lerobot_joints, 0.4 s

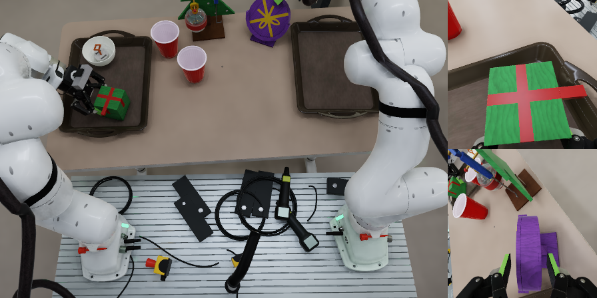R joints 4 41 -3 -63 46 95 -60, 716 -208 141, -15 66 -74, 77 -39 -50, 58. L joints -23 5 40 -136 -39 105 149, 404 395 33, -20 -64 -75, -96 29 1, 77. Camera -223 25 1105, 38 -1 -93, -6 -100 -1
{"right_j1.pos": 4.3, "right_j2.pos": 40.8, "right_j3.pos": -2.9, "right_j4.pos": -62.8, "right_j5.pos": 45.8, "right_j6.pos": 94.9, "right_j7.pos": -59.7, "right_grip.pos": 66, "left_j1.pos": -22.8, "left_j2.pos": 5.4, "left_j3.pos": 40.2, "left_j4.pos": -136.0, "left_j5.pos": -39.3, "left_j6.pos": 105.0, "left_j7.pos": 149.3, "left_grip.pos": 88}

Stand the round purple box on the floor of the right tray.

{"right_j1.pos": 5.1, "right_j2.pos": 40.5, "right_j3.pos": -2.6, "right_j4.pos": -64.5, "right_j5.pos": 46.0, "right_j6.pos": 96.8, "right_j7.pos": -60.2, "right_grip.pos": 66, "left_j1.pos": -22.8, "left_j2.pos": 5.4, "left_j3.pos": 40.2, "left_j4.pos": -136.0, "left_j5.pos": -39.3, "left_j6.pos": 105.0, "left_j7.pos": 149.3, "left_grip.pos": 42}
